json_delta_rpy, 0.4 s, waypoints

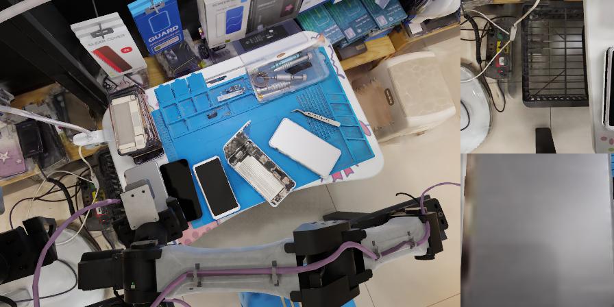R 195 180 69, 54 3 -84, 5 -100 0, 76. L 208 339 240, 36 -1 -93, -1 -100 0, 77. Camera 156 23 745, 15 -5 -99, -30 -95 0

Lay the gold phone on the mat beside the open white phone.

{"right": {"position": {"x": 0.6, "y": 9.8, "z": -28.9}, "rotation": {"roll": -1.0, "pitch": -1.4, "yaw": -0.1}, "grip": 0.68}, "left": {"position": {"x": -0.2, "y": 0.2, "z": 0.0}, "grip": 0.85}}
